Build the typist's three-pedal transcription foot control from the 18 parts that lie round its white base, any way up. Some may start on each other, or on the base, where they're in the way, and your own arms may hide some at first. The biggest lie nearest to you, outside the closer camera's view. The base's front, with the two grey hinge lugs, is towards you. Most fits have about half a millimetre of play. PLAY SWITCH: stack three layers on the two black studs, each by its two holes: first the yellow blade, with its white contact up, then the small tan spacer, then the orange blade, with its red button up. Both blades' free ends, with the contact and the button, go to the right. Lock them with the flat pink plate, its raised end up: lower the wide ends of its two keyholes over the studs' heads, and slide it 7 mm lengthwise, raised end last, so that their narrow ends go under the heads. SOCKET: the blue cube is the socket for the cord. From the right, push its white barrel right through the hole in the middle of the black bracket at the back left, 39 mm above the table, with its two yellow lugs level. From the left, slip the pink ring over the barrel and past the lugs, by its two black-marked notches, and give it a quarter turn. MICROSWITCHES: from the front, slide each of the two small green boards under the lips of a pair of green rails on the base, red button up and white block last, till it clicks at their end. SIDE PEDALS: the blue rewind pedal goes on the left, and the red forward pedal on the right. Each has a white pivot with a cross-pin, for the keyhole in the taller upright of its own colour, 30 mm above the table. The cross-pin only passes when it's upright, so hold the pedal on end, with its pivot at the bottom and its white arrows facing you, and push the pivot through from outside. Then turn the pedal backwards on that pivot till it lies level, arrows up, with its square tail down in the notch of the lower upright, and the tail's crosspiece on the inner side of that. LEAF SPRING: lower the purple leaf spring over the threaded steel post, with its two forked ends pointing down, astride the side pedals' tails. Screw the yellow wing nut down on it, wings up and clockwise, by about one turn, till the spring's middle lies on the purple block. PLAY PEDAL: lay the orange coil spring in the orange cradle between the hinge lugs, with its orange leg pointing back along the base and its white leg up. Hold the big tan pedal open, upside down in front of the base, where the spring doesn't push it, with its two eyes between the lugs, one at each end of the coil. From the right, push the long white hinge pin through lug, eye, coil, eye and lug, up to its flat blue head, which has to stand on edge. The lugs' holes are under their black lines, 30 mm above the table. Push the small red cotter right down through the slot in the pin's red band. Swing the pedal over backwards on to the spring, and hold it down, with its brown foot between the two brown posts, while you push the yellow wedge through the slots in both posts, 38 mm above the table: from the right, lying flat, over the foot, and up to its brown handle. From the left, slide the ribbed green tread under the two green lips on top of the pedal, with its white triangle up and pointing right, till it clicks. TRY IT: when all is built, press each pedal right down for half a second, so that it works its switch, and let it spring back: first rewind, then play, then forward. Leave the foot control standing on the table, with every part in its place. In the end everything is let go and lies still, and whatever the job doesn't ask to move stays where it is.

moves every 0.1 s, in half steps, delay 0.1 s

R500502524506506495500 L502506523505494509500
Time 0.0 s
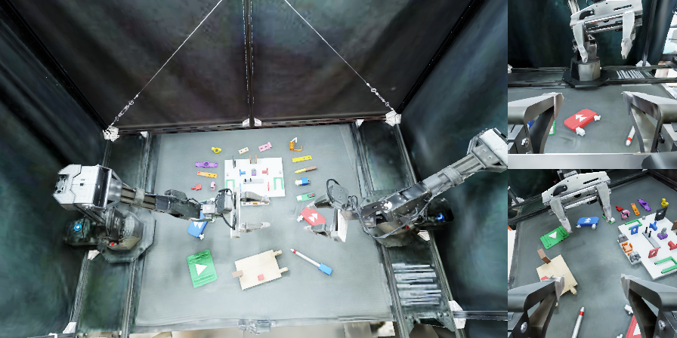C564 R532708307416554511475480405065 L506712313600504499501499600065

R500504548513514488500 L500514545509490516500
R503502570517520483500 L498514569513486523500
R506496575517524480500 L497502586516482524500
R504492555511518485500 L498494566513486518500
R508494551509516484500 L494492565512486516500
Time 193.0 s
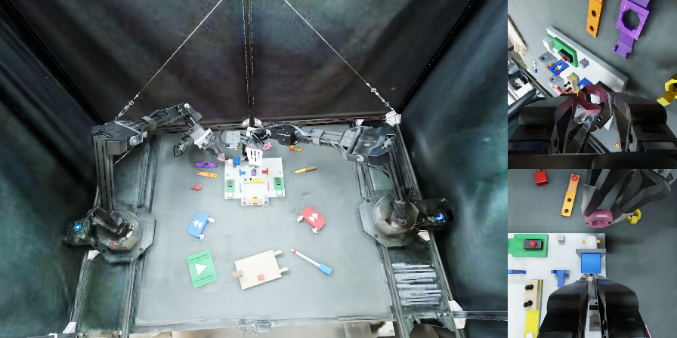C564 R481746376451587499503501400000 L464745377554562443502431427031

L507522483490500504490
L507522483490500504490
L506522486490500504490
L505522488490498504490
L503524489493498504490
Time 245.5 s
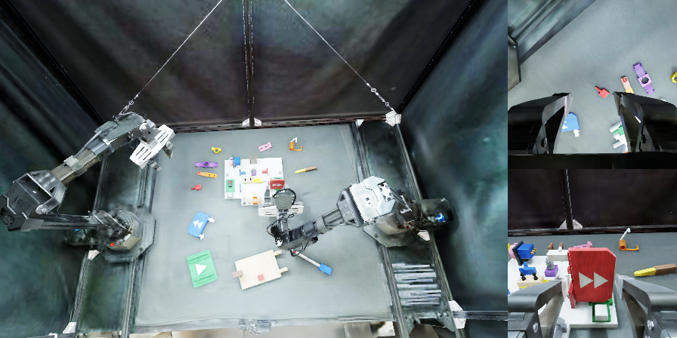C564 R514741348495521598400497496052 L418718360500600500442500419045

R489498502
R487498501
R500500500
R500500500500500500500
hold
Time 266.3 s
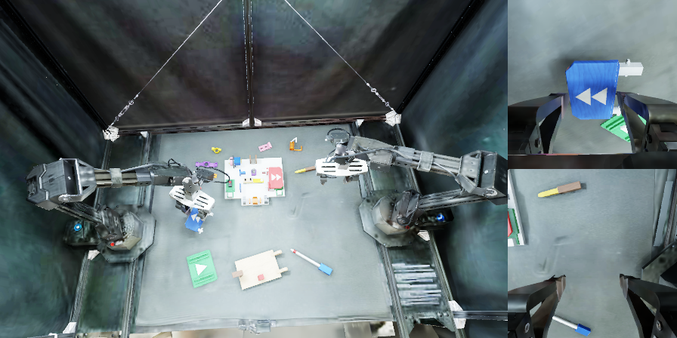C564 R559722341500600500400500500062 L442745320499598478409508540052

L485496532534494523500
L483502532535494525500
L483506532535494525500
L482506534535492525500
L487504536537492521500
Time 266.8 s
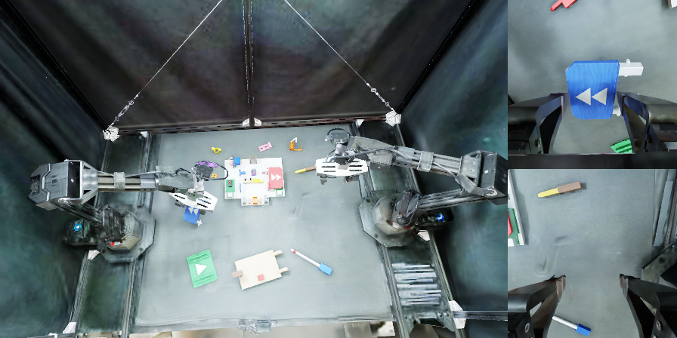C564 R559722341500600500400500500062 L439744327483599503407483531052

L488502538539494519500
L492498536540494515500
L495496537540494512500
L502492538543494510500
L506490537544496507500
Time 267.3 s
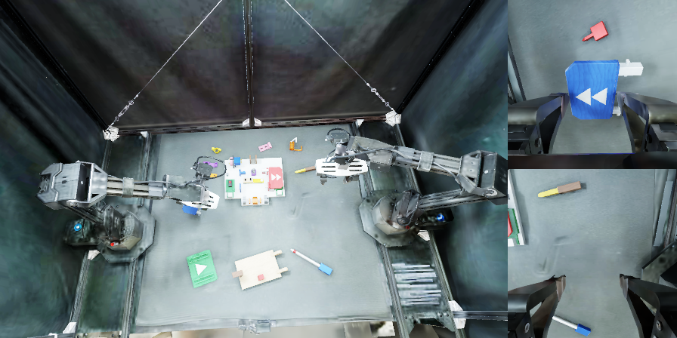C564 R559722341500600500400500500062 L438743335472591530407466515052

L511488536544498504500
L512484535542498502500
L518480532543498500500
L521478532543498497500
L525478528543500494500
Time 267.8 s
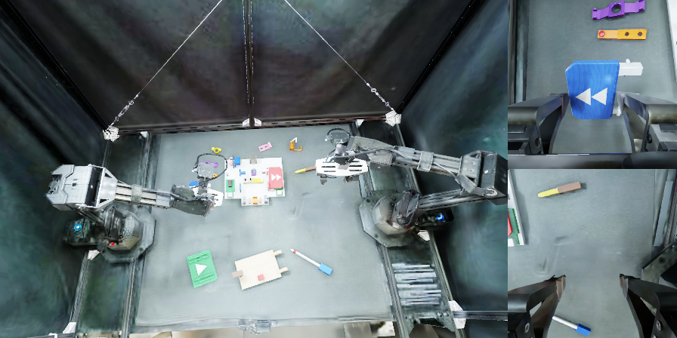C564 R559722341500600500400500500062 L441740342470578555406465499052

L528476526543502491500
L530474522542504490500
L533474519543504488500
L537474515542506487500
L538476512542508487500
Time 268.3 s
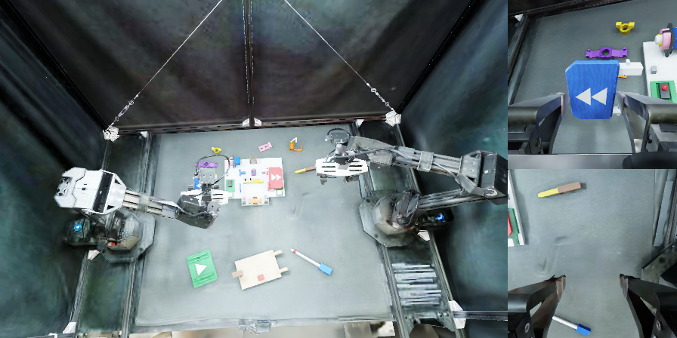C564 R559722341500600500400500500062 L448734347477560577403477489052

L539480508540510485500
L541482504540512485500
L544494498539514487500
L544506495540516488500
L534526493529514493500
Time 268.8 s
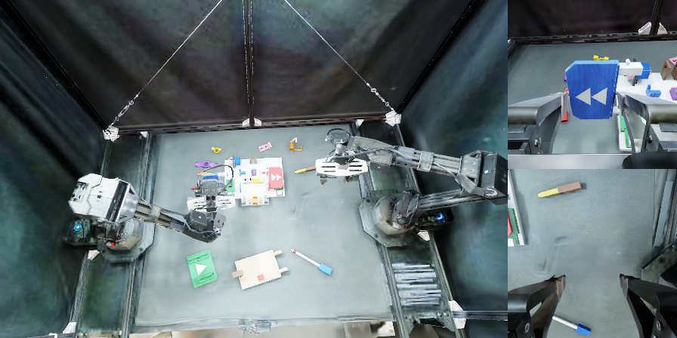C564 R559722341500600500400500500062 L457732348490538592401494491052

L521538497517508498500
L514540498508506500500
L511532501507504502500
L514524501504504502500
L517516498
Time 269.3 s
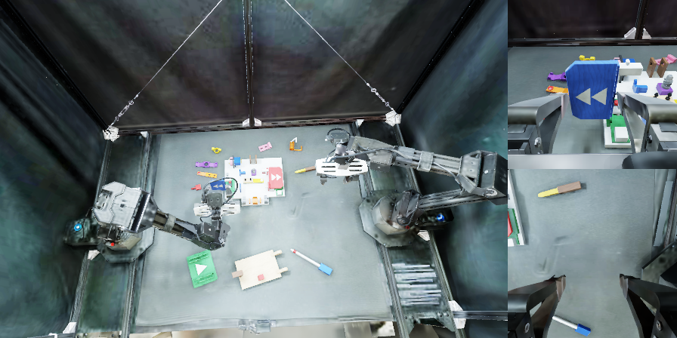C564 R559722341500600500400500500062 L462739348495529596400498495052

L518510500
L516510499
L510506502
L508506503
L513504502
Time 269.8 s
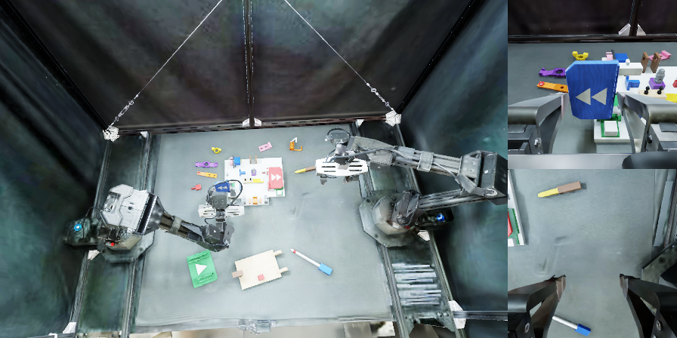C564 R559722341500600500400500500062 L465741347496528596400499496052

L511504503
L505504503
L500502506
L497500505
L497500505
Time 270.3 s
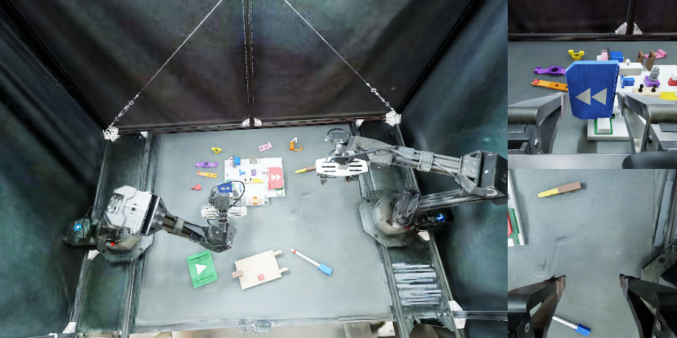C564 R559722341500600500400500500062 L467742347496528596400499496052

L497500505
L497500505
L497500505
L497500505
L497500505
L497500505
L497500505
L498500504
L497500503
L497498503
L496500501
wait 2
L501498501
L504498502
L505498503503498500500
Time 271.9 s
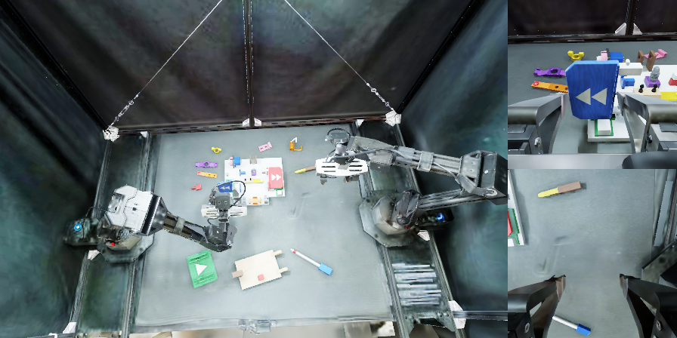C564 R559722341500600500400500500062 L467742347496528596400498497052

L508498503
L507498502
L504498502
L503498500
hold
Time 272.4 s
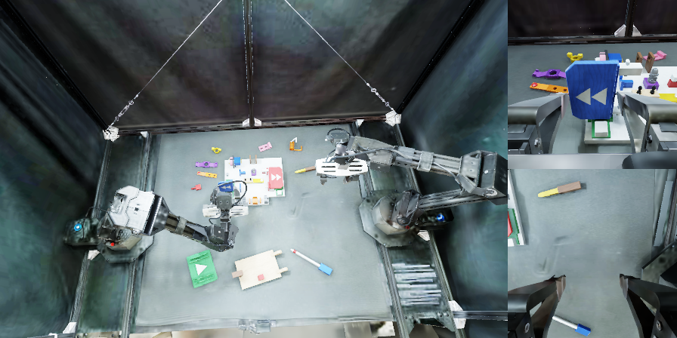C564 R559722341500600500400500500062 L468742348496527596400498496052

hold
L504498502
L507498502
L508498500
L508498500501498499500
L507500499
L506500500
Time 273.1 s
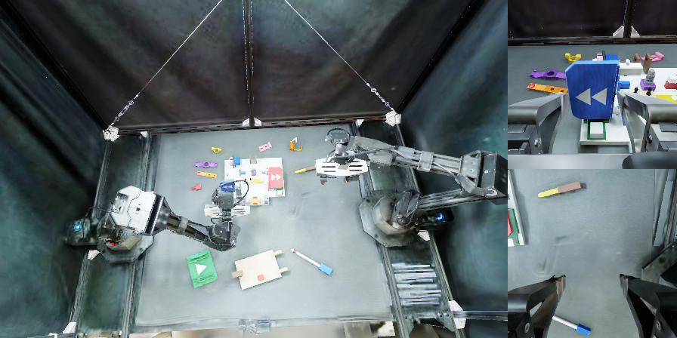C564 R559722341500600500400500500062 L470742348495526596400498496052

L507500502
L508500500
L511500501
L516498499
L514496501
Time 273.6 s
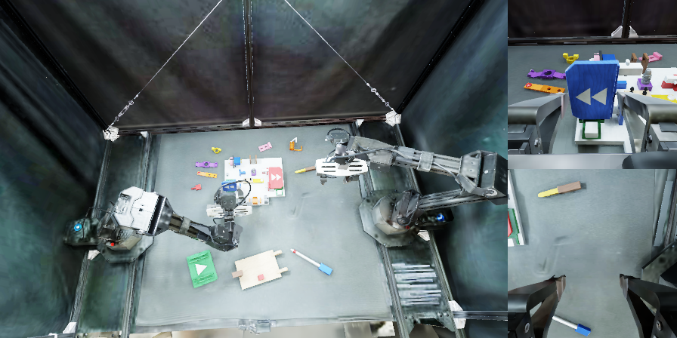C564 R559722341500600500400500500062 L471742348495526596400498495052

L511498501
L508498500
L508498500
L508498500
L510498499
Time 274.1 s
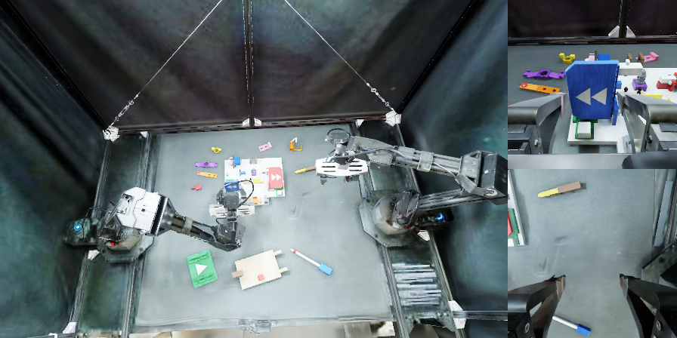C564 R559722341500600500400500500062 L473742348495526596400498495052

L511498501
L513498499
L500500500500500500500
hold
hold
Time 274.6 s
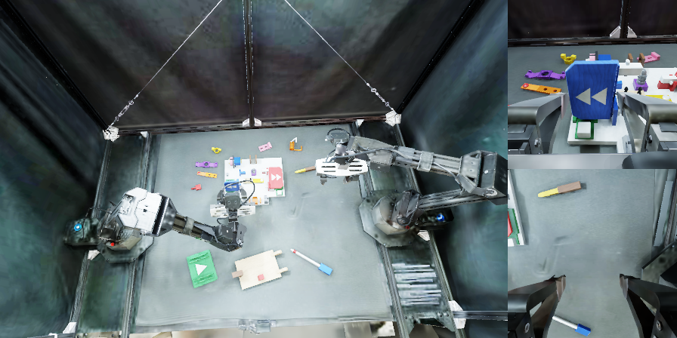C564 R559722341500600500400500500062 L473742348493526596400496494052

hold
L498498504492500497500
L497494508485500495500
L495490512479500495500
L494488514478500493500
L494490511486500494500
L494492511485498495500
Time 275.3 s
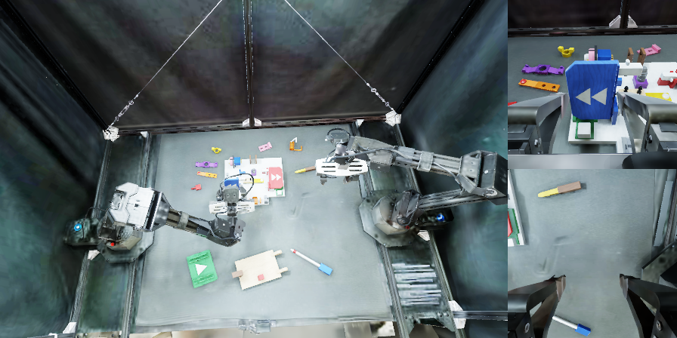C564 R559722341500600500400500500062 L473742349495536593400498496052

L495490512482498495500
L495490512478498496500
L496492514478498496500
L498490513478498496500
L501490513476498494500
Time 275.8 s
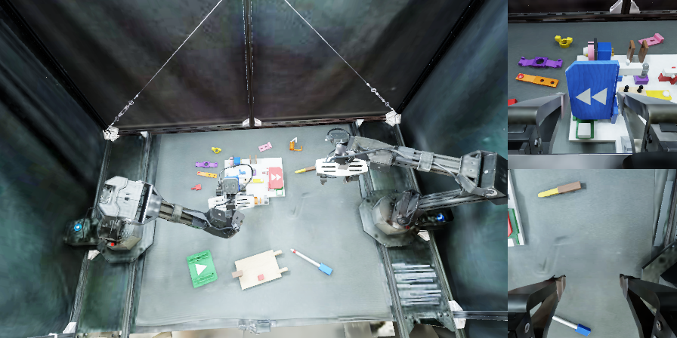C564 R559722341500600500400500500062 L473742350496550587400498496052

L504490513478498493500
L505488512476496492500
L506488513476496492500
L505490512476498492500
L507488510476498492500
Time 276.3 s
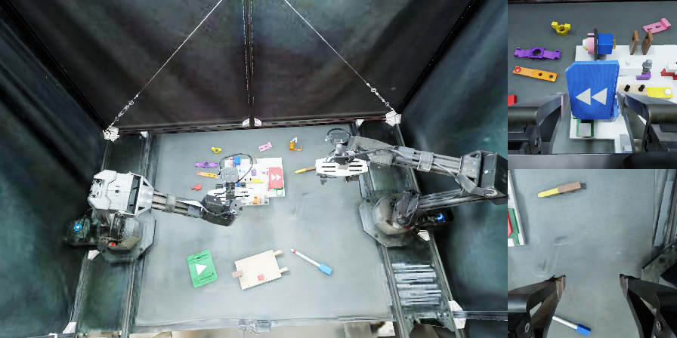C564 R559722341500600500400500500062 L473742352496564577400498496052

L508488512476498492500
L507490510476498492500
L507490510476498492500
L509490510478498493500
L509490510476498492500
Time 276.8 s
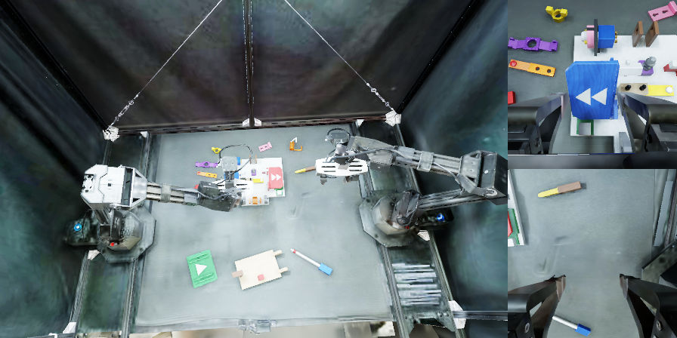C564 R559722341500600500400500500062 L473743353496577564400498497052

L508490509476496492500
L508490509476496492500
L511490509478498490500
L511490509478498490500
L509492508478498493500
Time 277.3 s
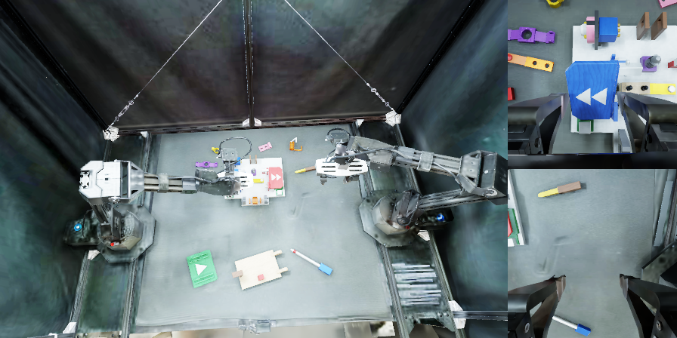C564 R559722341500600500400500500062 L473744354497587549400498496052

L511492506476498492500
L509498508478498493500
L511502506479498495500
L510502505485498495500
L508502503483496496500
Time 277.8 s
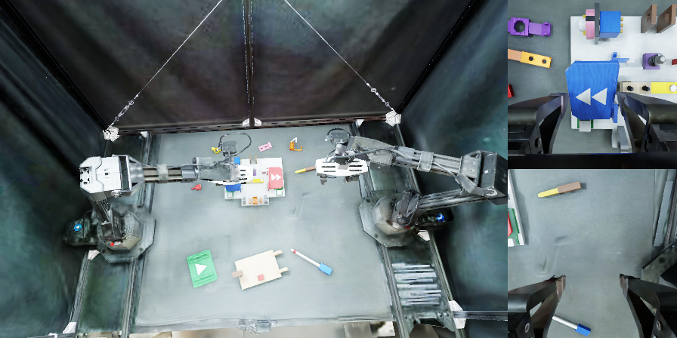C564 R559722341500600500400500500062 L473745355497594534400499496052

L510502505480498496500
L510504505476498494500
L510504505476498494500
L511502503476496494500
L511502503478496493500
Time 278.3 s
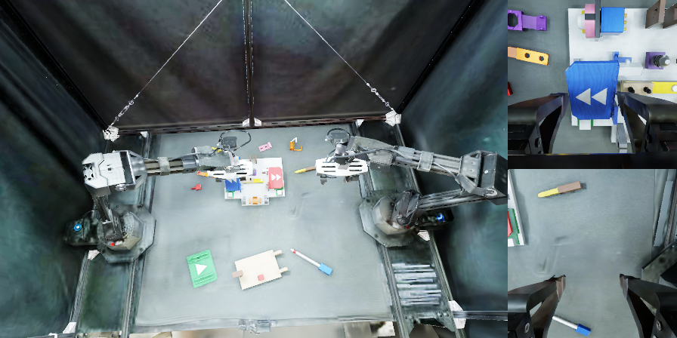C564 R559722341500600500400500500062 L473746356498598519400499496052

L513502502476496494500
L513502502476498494500
L513502502472498493500
L514504501468496491500
L514500501475496493500
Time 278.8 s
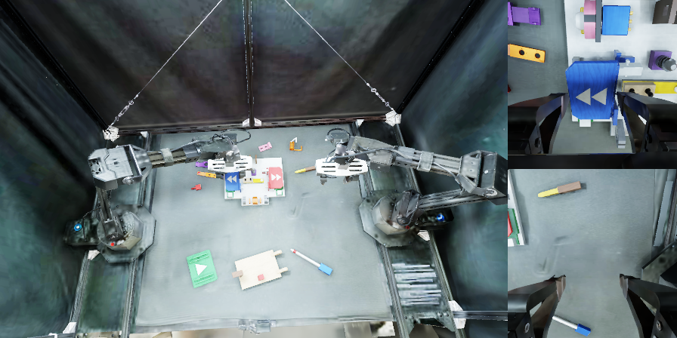C564 R559722341500600500400500500062 L473747357499600500400499496052

L513498499483496493500
L514496501486498494500
L514498498483498493500
L514498498481498493500
L513498499481498493500
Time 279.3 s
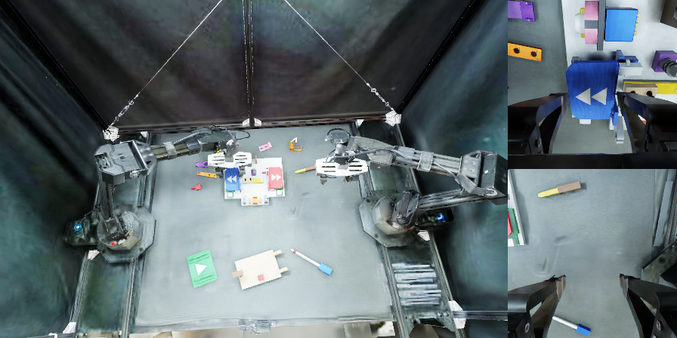C564 R559722341500600500400500500062 L473749357500599486400500495052

L514496498482498495500
L514496498483498493500
L516496494483500493500
L519494491483500493500
L517492492489500494500
